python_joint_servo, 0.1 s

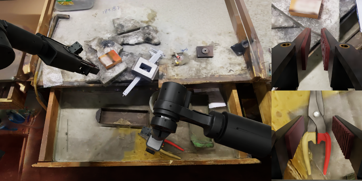R joints -33 78 39 -81 48 93 7, 403 -65 -115, 13 1 -99, 91 -39 11, 42. L joints 28 84 -77 -83 -35 103 -11, 593 163 91, 32 -31 -89, -67 -74 2, 15. Camera 232 -34 656, 45 7 -89, 6 -100 -4
right.servo_j([-0.580, 1.366, 0.689, -1.422, 0.837, 1.615, 0.127])
right.gripper.move(0.042)
left.servo_j([0.480, 1.469, -1.336, -1.451, -0.606, 1.800, -0.198])
left.gripper.move(0.015)

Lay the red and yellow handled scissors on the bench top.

right.servo_j([-0.586, 1.367, 0.686, -1.415, 0.833, 1.606, 0.125])
right.gripper.move(0.043)
left.servo_j([0.494, 1.474, -1.330, -1.479, -0.593, 1.823, -0.235])
left.gripper.move(0.014)
